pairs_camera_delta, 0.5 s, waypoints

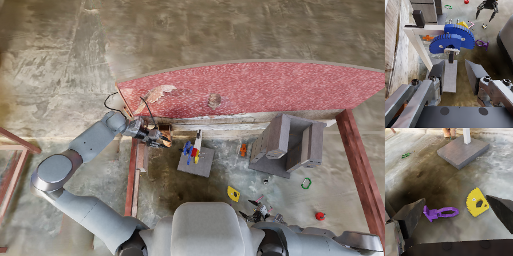R 296 448 1298, -66 -25 71, 71 -53 47, 91. L -120 84 1147, 76 37 54, -16 91 -39, 30. Camera 1549, 0 -40 -91

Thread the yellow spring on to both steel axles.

R: position x=+123 y=+161 z=+45 rotation rx=-12.6 ry=+25.7 rz=+0.0 grip=+1 | L: position x=+0 y=+0 z=+0 rotation rx=+0.0 ry=+0.1 rz=+0.1 grip=+1
